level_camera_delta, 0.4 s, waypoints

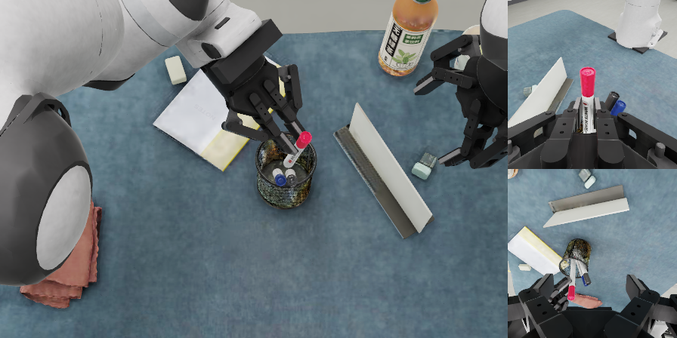R 218 742 368, -46 89 -2, 25 10 -96, 85. L 50 841 397, 60 59 -54, -70 4 -72, 14. Camera 1004, 0 92 38, 100 0 0

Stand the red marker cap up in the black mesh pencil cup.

R500500500500500500501 L498524511502499500486
